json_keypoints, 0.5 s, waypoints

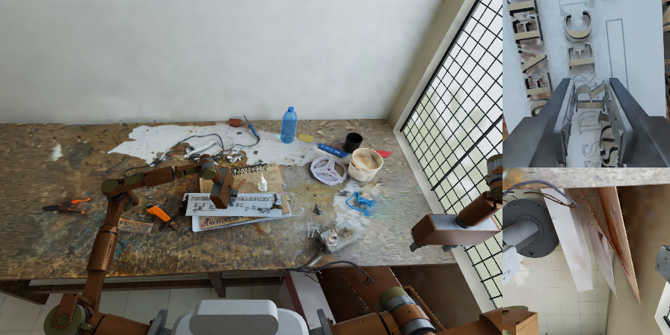R 196 -532 333, -1 2 -100, -1 -100 -2, 84. L 523 68 48, -7 -27 -96, -99 16 3, 16. Camera -85 -40 1053, 63 1 -78, 0 -100 -2
{"right": {"points": [197.7, -534.0, 452.9, 196.5, -479.9, 333.9, 195.5, -583.5, 331.9]}, "left": {"points": [531.5, 100.5, 163.4, 504.6, 70.7, 48.9, 540.5, 64.8, 47.8]}}

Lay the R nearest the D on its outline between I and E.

{"right": {"points": [197.8, -533.9, 453.0, 196.6, -479.8, 334.0, 195.6, -583.4, 332.1]}, "left": {"points": [531.1, 97.6, 161.4, 508.4, 65.1, 46.7, 543.6, 63.7, 45.6]}}
